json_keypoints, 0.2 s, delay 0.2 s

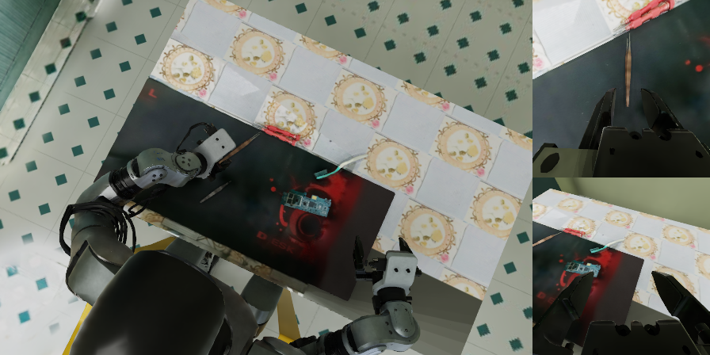R 242 -267 150, 73 34 -60, 42 -91 -1, 82. L 259 120 44, 46 -23 -85, -43 -90 1, 35. Camera 195 -27 840, 8 4 -100, 47 -88 0
{"right": {"points": [154.9, -307.5, 222.1, 220.9, -220.4, 151.0, 263.2, -313.0, 149.8]}, "left": {"points": [203.1, 147.8, 146.8, 246.7, 95.1, 44.4, 270.7, 144.8, 43.9]}}

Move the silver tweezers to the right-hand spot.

{"right": {"points": [154.9, -307.5, 222.2, 221.0, -220.5, 151.1, 263.2, -313.1, 149.9]}, "left": {"points": [205.3, 145.8, 136.5, 249.0, 93.5, 34.1, 272.5, 142.0, 33.6]}}
